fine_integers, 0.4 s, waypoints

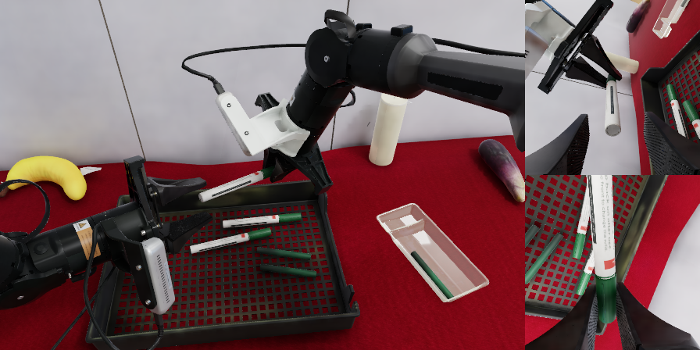R 428 -34 160, 23 31 -92, 84 42 35, 14. L 360 74 174, 51 -84 -15, -37 -6 -93, 44. Camera -16 6 570, 73 -4 -69, -8 -100 -3
42810,-3405,16003,15532,26186,6060,1369,35979,7399,17449,-9925,20668,-19572,4436

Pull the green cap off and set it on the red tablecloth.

42811,-3405,16003,15516,26200,6046,0,37527,5350,17171,-9960,20530,-19512,4430
